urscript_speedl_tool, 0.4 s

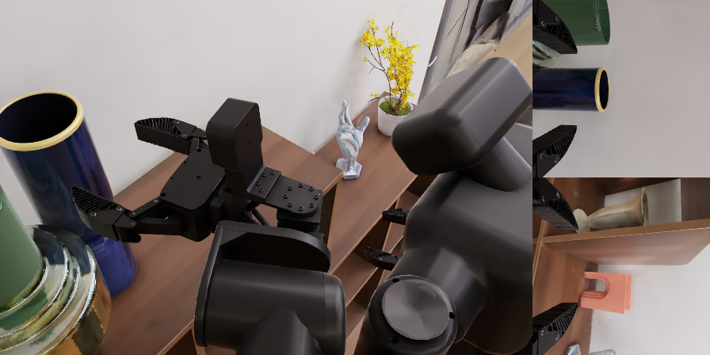R 234 904 674, -83 26 49, 51 0 86, 105. L -188 389 394, -91 0 42, 42 0 91, 105. Camera 1077, 0 73 68, 100 0 0

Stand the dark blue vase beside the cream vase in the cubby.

speedl(in_tool([0.001, -0.001, -0.001, 0.00, 0.01, 0.00]), a=5) # right
rq_move(0) # right
speedl(in_tool([-0.002, 0.001, 0.096, 0.00, 0.00, 0.00]), a=5) # left
rq_move(0) # left
